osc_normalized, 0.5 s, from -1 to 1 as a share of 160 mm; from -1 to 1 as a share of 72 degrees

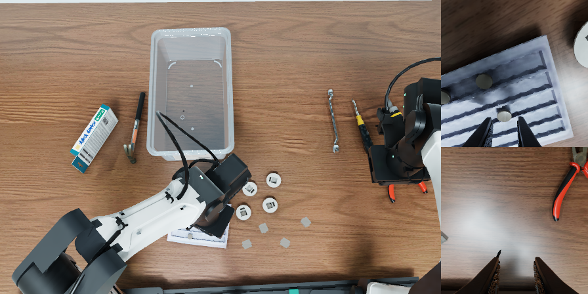R 245 -290 142, -1 1 -100, 4 -100 -1, 26. L 179 60 35, -1 -1 -100, -46 -89 1, 19. Camera 24 4 926, 34 3 -94, 0 -100 -3

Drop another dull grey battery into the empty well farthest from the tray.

[0.000, 0.000, 0.000, 0.000, 0.000, 0.000, 0.50, -0.010, 0.017, -0.047, 0.017, 0.020, -0.001, 0.61]
